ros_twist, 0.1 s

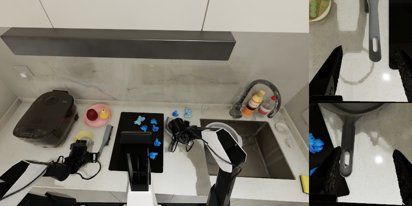R 336 -209 145, 40 -9 -91, -35 -93 -7, 65. L 254 287 138, 63 -4 -77, -5 -100 1, 66. Camera -80 -65 989, 63 1 -77, 1 -100 0

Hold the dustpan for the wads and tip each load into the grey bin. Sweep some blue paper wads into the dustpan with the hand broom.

right_twist: {linear: {x: 0.017, y: 0.050, z: -0.054}, angular: {x: -0.09, y: 0.07, z: -0.05}}
right_gripper: {position: 0.065}
left_twist: {linear: {x: 0.018, y: -0.019, z: -0.033}, angular: {x: 0.01, y: 0.04, z: -0.02}}
left_gripper: {position: 0.065}
